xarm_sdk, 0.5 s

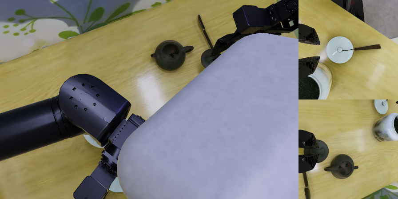R 269 -222 112, 13 51 -85, 97 -24 0, 9. L 140 117 119, -10 16 -98, 91 42 -2, 25. Camera 137 50 879, 14 -7 -99, -46 -89 0
right.set_servo_cartesian([268.7, -221.7, 112.2, -179.8, -31.9, 75.8])
right.set_gripper_position(80)
left.set_servo_cartesian([139.5, 116.6, 118.5, -178.8, -11.0, 114.6])
left.set_gripper_position(230)

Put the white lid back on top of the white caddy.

right.set_servo_cartesian([268.6, -221.9, 112.0, -179.7, -31.8, 75.7])
right.set_gripper_position(0)
left.set_servo_cartesian([116.2, 150.9, 87.6, -180.5, -15.1, 105.0])
left.set_gripper_position(222)
